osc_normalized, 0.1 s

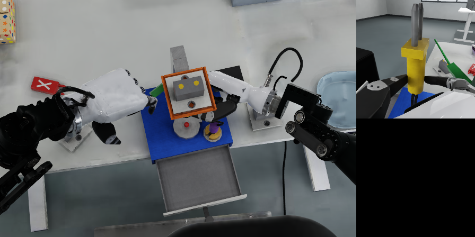R 415 0 177, -42 90 -14, 91 42 2, 21, tips -15 123 191, -16 172 200, -26 128 150, -48 134 144, -69 139 137. L 352 101 291, -33 -33 -88, 65 -76 4, 72, tips 57 110 194, 58 201 201, 60 136 146, 80 139 136, 101 145 128. Camera 95 35 1181, 29 -1 -96, -5 -100 0

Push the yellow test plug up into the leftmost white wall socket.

[0.000, 0.000, 0.000, 0.000, 0.000, 0.000, 0.94, 0.000, 0.000, 0.000, 0.000, 0.000, 0.000, 0.000, 0.000, 0.000, 0.000, 0.000, 0.000, 0.000, 0.000, 0.000, 0.013, -0.071, 0.067, 0.026, -0.039, -0.097, -0.41, 0.000, 0.000, 0.000, 0.000, 0.000, 0.000, 0.000, 0.000, 0.000, 0.000, 0.000, 0.000, 0.000, 0.000, 0.000]
